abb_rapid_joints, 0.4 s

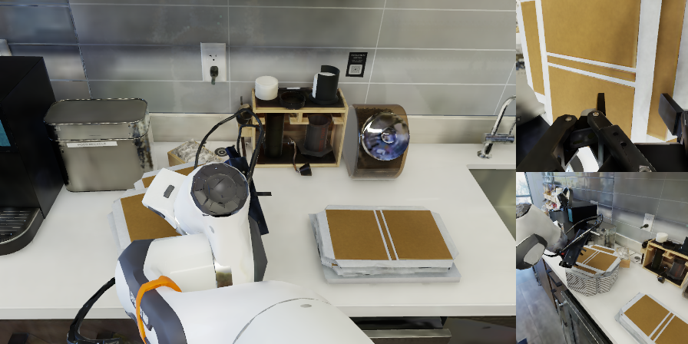R joints -132 49 106 -156 -54 160 -98, 484 -79 173, 58 24 -78, -71 -32 -63, 55. Camera -106 -212 777, 79 1 -62, 3 -100 2
MoveAbsJ [-132.2,49.4,105.5,-155.9,-54.3,160.2,-98.0], vmax, fine, tool0;
g_MoveTo 55.0;

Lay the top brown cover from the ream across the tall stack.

MoveAbsJ [-131.0,51.5,109.1,-144.3,-47.4,148.9,-97.5], vmax, fine, tool0;
g_MoveTo 54.9;
